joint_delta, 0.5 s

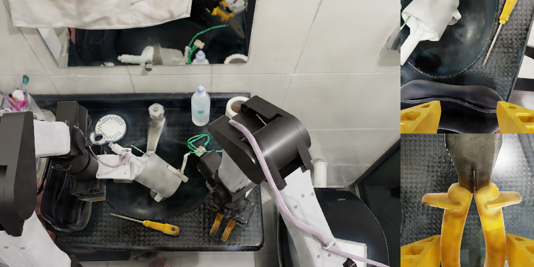R joints 35 139 45 4 5 64, 225 -85 45, 5 -5 -100, -48 -88 2, 52. L joints 3 105 41 -25 8 89, 259 225 180, 4 -13 -99, -100 -8 -3, 47. Camera -47 -2 1027, 45 0 -89, -1 -100 0

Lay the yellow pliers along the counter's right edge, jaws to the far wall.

R427509511518488272459 L298532451577412362501
